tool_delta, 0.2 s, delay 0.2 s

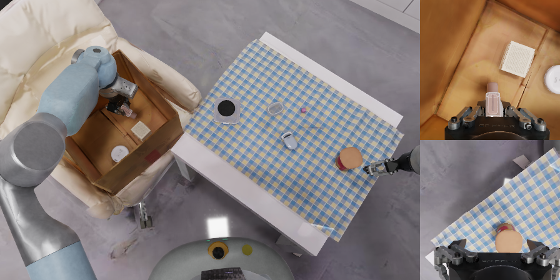R 474 925 202, -4 99 16, -96 1 -27, 103. L -280 1066 415, 1 100 -1, -41 0 -91, 25. Camera 1075, 0 96 28, 100 0 0

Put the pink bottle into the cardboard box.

R500500500 L498501509500500500475
